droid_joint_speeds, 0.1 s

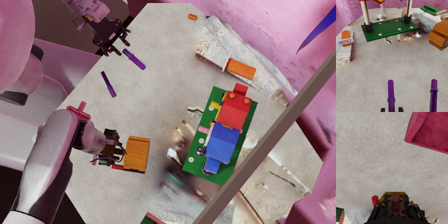R joints 79 45 -110 -126 -42 -5 71, 294 -113 48, 25 4 -97, -13 99 0, 28. L joints 61 10 2 -131 9 16 -15, 219 156 24, 72 -31 -61, -42 -91 -3, 26. Camera 459 -202 1343, -5 17 -98, 96 29 0

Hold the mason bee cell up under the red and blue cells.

[-0.01, -0.01, -0.04, 0.03, -0.04, 0.01, -0.04, 0.59, -0.11, 0.15, 0.07, 0.08, -0.15, 0.03, 0.18, 0.62]
